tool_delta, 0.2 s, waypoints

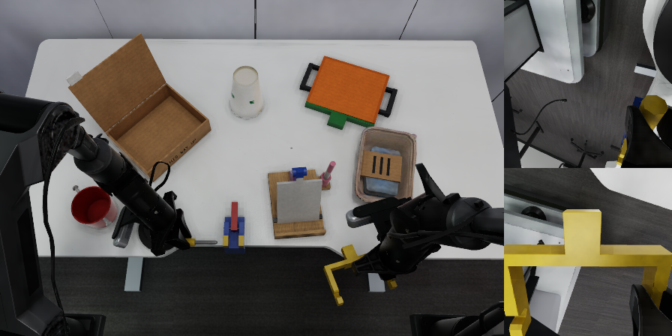R 231 719 105, 6 99 -16, 96 -1 28, 9. L -154 820 179, 42 83 -35, 2 38 92, 15. Camera 857, -1 92 39, 100 1 0

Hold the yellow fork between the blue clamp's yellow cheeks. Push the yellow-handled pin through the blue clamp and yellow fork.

R512466514495499495491 L500500500500500500485
